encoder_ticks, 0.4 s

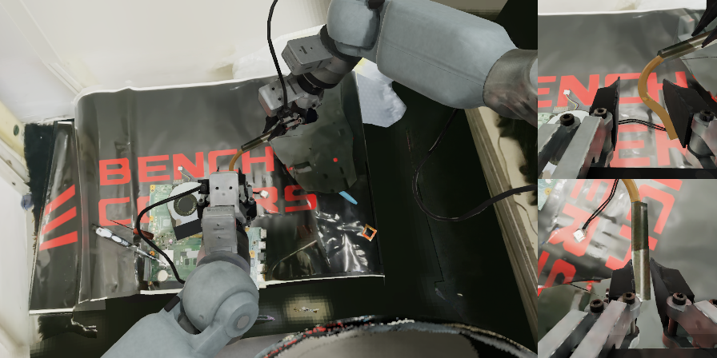R joints 18 73 -86 50 40 8 -57, 519 -7 86, -20 46 -86, 92 40 0, 14. L joints 61 -65 17 -109 -43 23 -51, 449 68 105, 79 -5 -61, -6 -100 0, 33. Camera 123 30 1068, 30 -3 -95, -9 -100 0
2254,2876,1068,2620,2502,2138,1395,14,2738,1304,2238,813,1559,2305,1463,33

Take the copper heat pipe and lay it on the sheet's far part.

2254,2876,1068,2620,2502,2138,1395,0,2730,1299,2242,848,1564,2286,1482,32
